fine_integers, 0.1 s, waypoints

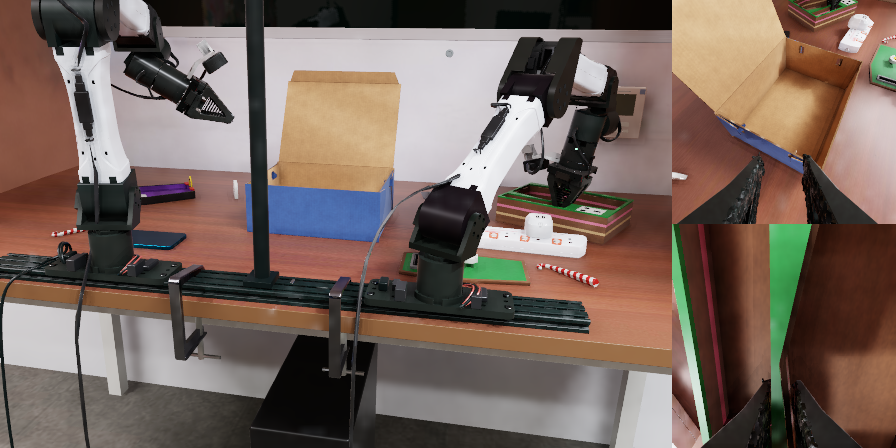R 429 -470 44, 6 15 -99, 88 -48 -2, 11. L 308 178 219, 36 -77 -53, -91 -42 0, 24. Camera -749 -257 367, 93 19 -31, 20 -98 1
42894,-46985,4418,-26103,-15510,-2012,1077,30801,17773,21911,20025,-12759,11065,2396

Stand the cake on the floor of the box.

42718,-45936,7772,-26126,-15758,-2204,0,30704,17765,21844,20068,-12720,11043,2404
